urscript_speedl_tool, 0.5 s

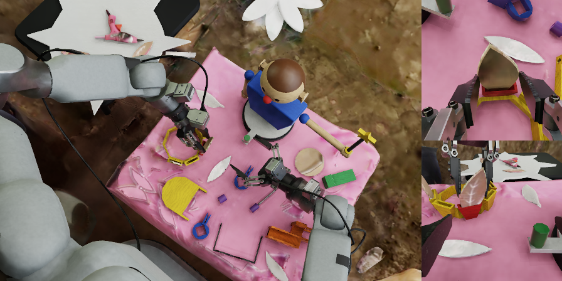R 86 1191 288, -74 26 62, 64 0 77, 100. L -16 1212 314, 45 82 -35, -32 -22 -92, 40. Camera 1275, 0 97 26, 100 0 0

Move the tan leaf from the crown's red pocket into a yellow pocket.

speedl(in_tool([0.000, 0.000, 0.000, 0.00, 0.00, 0.00]), a=5) # right
rq_move(0) # right
speedl(in_tool([0.018, 0.006, -0.021, 0.00, 0.01, 0.00]), a=5) # left
rq_move(255) # left
